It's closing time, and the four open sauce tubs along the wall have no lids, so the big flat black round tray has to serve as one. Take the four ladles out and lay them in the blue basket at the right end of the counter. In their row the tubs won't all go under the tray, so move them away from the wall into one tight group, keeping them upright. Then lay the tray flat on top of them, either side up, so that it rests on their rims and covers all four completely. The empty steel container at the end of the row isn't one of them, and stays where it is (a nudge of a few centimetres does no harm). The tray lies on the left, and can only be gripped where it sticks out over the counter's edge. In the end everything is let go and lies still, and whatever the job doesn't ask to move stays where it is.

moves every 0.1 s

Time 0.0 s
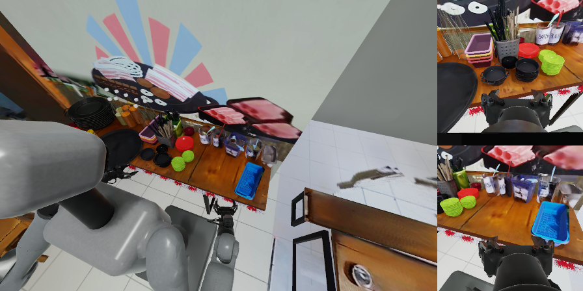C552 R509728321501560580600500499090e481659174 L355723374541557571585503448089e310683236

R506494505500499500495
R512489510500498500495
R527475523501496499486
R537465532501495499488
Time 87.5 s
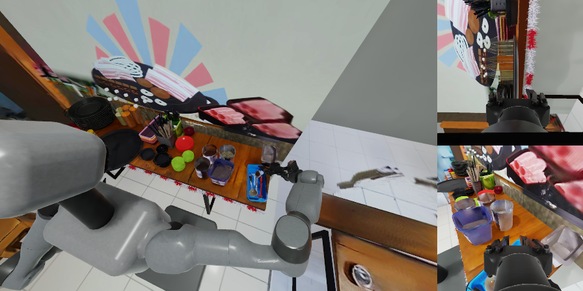C552 R567705364452564560578499563029e547624252 L288753369497497600498600503062e312687238

R532505485500500499500e501508512 L496503500
R514501495
R507500499
hold
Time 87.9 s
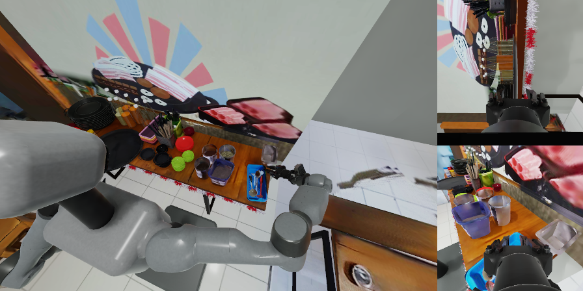C552 R572707361452564560578499563029e547625255 L287753369497497600498600503062e311687239

R500498502
R500498502
R500498502
R500498501
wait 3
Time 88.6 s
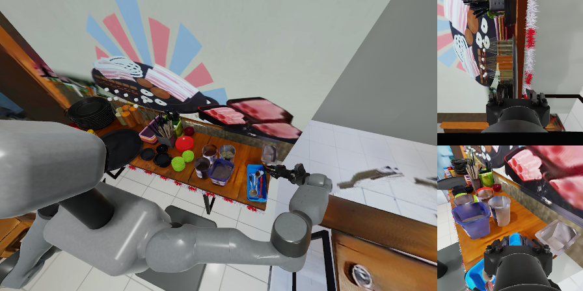C552 R572706361452564561577498563029e547625254 L287753369497497600498600503062e311687239

hold
L500500504
L500500508
L499500518
L499500526
L499499532
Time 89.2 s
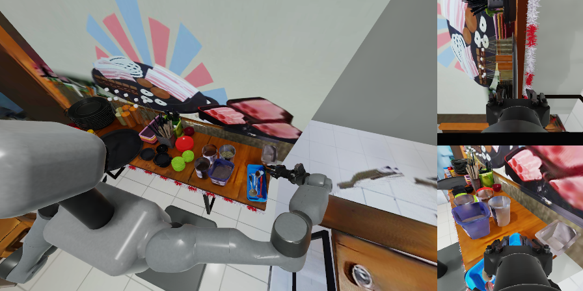C552 R572706361452564561577498563029e547625254 L287753377497497600498600503062e309690243

L499499534
L498499532
L498500530
L499501521
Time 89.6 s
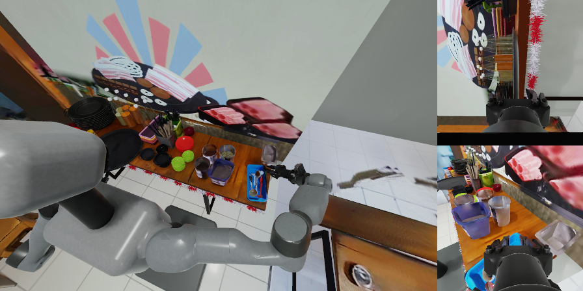C552 R572706361452564561577498563029e547625254 L286753389497497600498600503062e308694250

L500500514
L499501506500499500460
L500500503501500500460
L501500501500500499460
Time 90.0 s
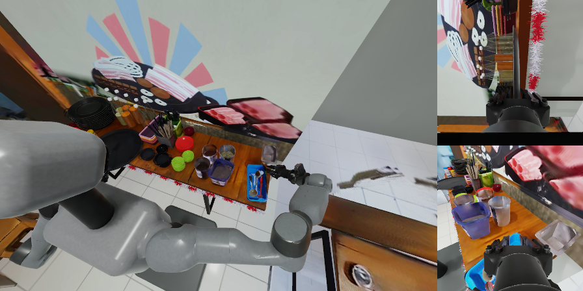C552 R572706361452564561577498563029e547625254 L286753391497496600498600504027e308695253

L501501500500500500467
L501499501500500500479
L500498501500500500487
L500498501501500500487
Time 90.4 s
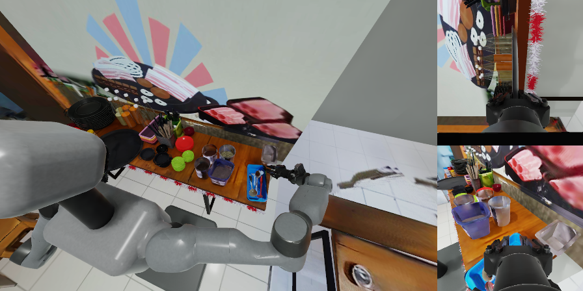C552 R572706361452564561577498563029e547625254 L286754391497497600498600503014e308695252

L500498501501500500487
L499494500
L499490499
L498480495
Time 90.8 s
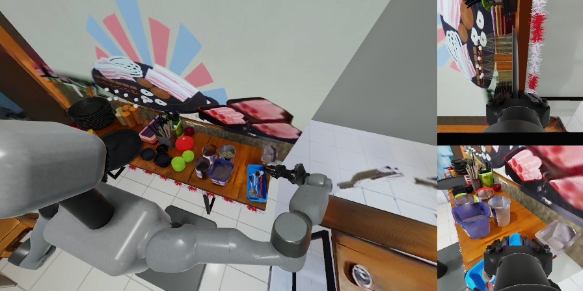C552 R572706361452564561577498563029e547625254 L286753390497498600498600502014e307694251

L497472493
L497466493
L498464495
L499472497
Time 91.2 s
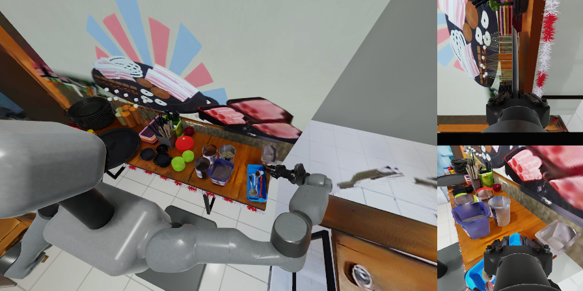C552 R572706361452564561577498563029e547625254 L284743387496498600498600502014e306688245

L499479499
L500487500
L500491501
L500494502
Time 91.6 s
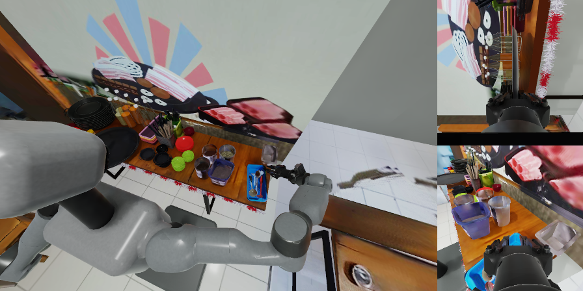C552 R572706361452564561577498563029e547625254 L284740386497498600498600502014e305686243

L500494502
L500494502
L500495502
L500496501
L500498501
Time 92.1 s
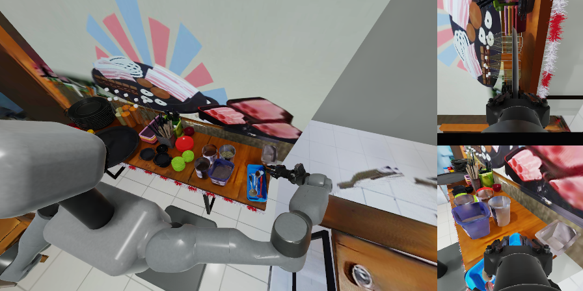C552 R572706361452564561577498563029e547625254 L284739386497497600498600503014e305686243

hold
hold
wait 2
L499492496
L499484492500502500490
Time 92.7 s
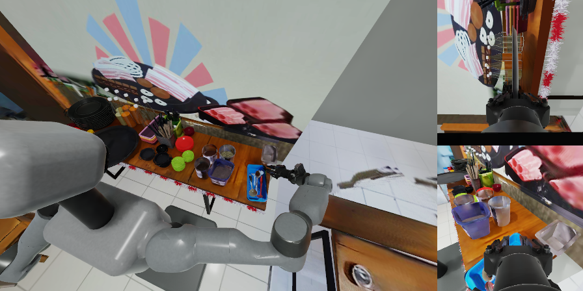C552 R572706361452564561577498563029e547625254 L284737385497496600498600504014e305683242

L498466482500504500490
L498452474499506500490
L505449466500508501490
L514455462500510501490
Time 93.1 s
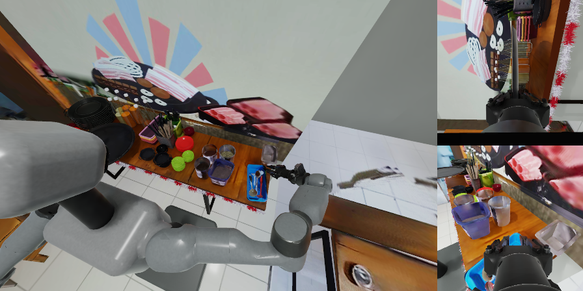C552 R572706361452564561577498563029e547625254 L284719374506496600498600504014e304668232

L525466457499512500490
L530472454499513501490
L538480453499515500490
L540485453499516500490
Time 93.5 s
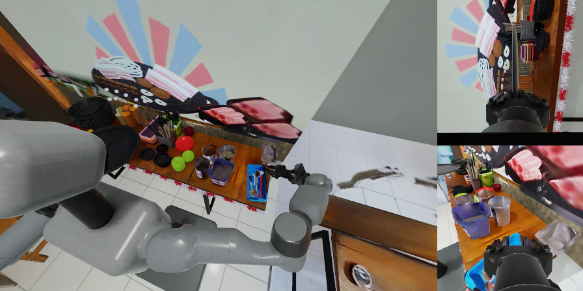C552 R572706361452564561577498563029e547625254 L298708355527496596499600505014e307650223

L540489460499517500490e495456498
L539490466499517500490e488458506
L540494474498518500490
L540496478498518499490
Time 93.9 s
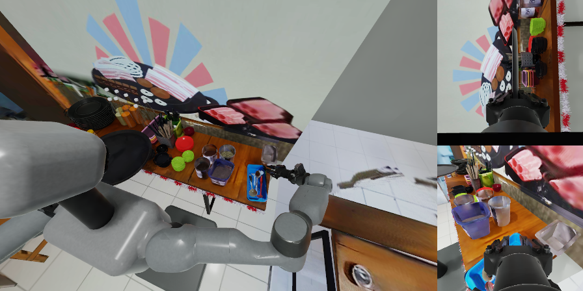C552 R572706361452564561577498563029e547625254 L314703342551497586499600504014e303636225

L539496487499518499490
L540497493499519499490e476485524
L544498500500518500490e473488528
L549499504499518500490
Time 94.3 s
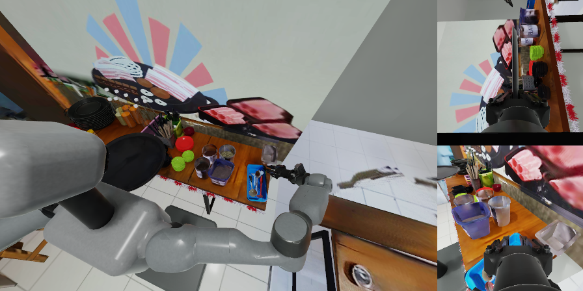C552 R572706361452564561577498563029e547625254 L330702340572497569500600504014e295632234

L554499509499517499490
L557499513499516499490
L561498518500515499490
L564498520500515499490e472511545
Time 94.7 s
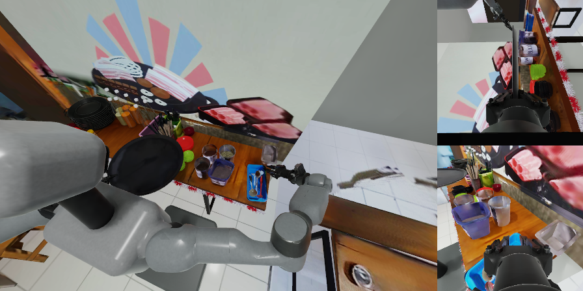C552 R572706361452564561577498563029e547625254 L353702346586497551501600504014e286637246

L565498521500514499490e471512553
L566500519499513499490
L565501518499512499490
L566500519500511499490
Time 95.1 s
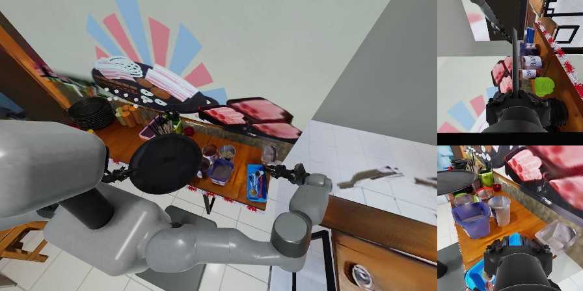C552 R572706361452564561577498563029e547625254 L378702355594497535502600503014e277644270

L566501517500509499490
L566502516500508499490
L566503515499508499490e501494611
L552505512499506501490e506515564
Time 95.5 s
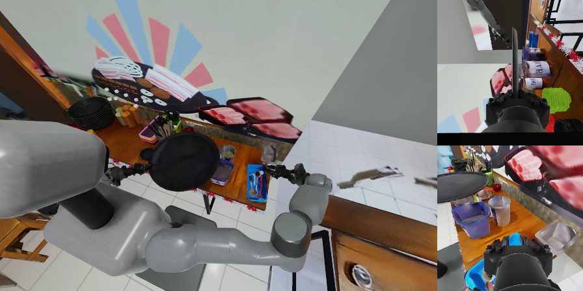C552 R572706361452564561577498563029e547625254 L404703362597496525503600503014e275651301

L538506505500505502490
L546505510499504499490
L560501516500506499490
L567501518500506498490
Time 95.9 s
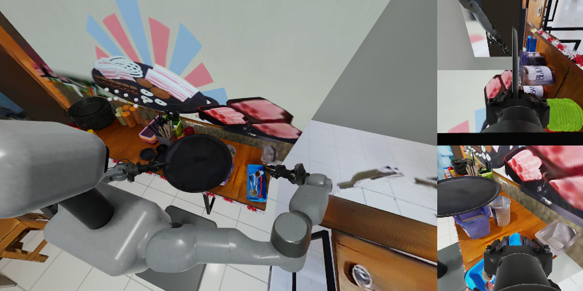C552 R572706361452564561577498563029e547625254 L424706366598498517502600502014e284675305

L567499519501506498490
L564503518500506499490
L560505517500505500490
L539510511500503500490
